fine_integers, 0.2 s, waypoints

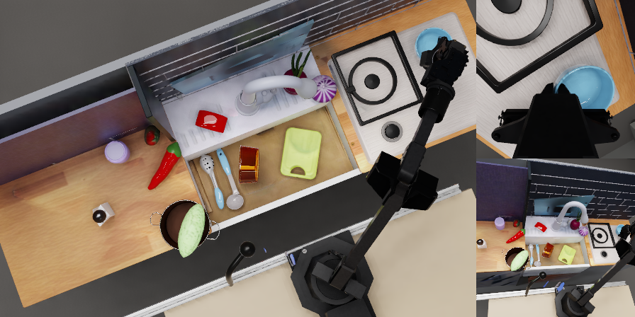R 321 -347 45, 15 -10 -98, 85 -50 18, 5. Camera 189 117 1278, 8 -2 -100, -37 -93 -1
32085,-34749,4482,25892,14757,1259,540

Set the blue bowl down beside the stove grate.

33019,-34905,3176,25651,14830,1331,0
